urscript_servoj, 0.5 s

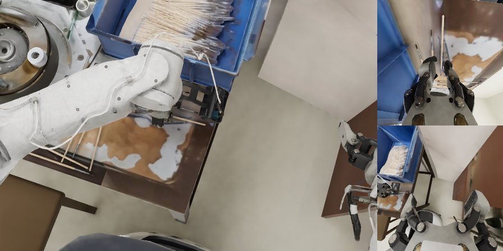R joints -67 -41 80 -135 -49 32 76, 452 -238 284, 79 13 -60, 16 -99 -2, 120. L joints 33 -67 -25 -80 42 -37 -84, 434 125 34, 4 -1 -100, -99 -9 -4, 17. Camera 196 -7 996, 22 8 -97, 32 -95 0
servoj([-1.1691, -0.7099, 1.3900, -2.3577, -0.8479, 0.5560, 1.3300]) # right
rq_move(0) # right
servoj([0.5739, -1.1627, -0.4441, -1.4006, 0.7328, -0.6493, -1.4687]) # left
rq_move(219) # left

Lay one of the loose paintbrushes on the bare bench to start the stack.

servoj([0.4827, -1.1545, -0.2939, -1.3626, 0.6909, -0.6264, -1.3774]) # left
rq_move(220) # left
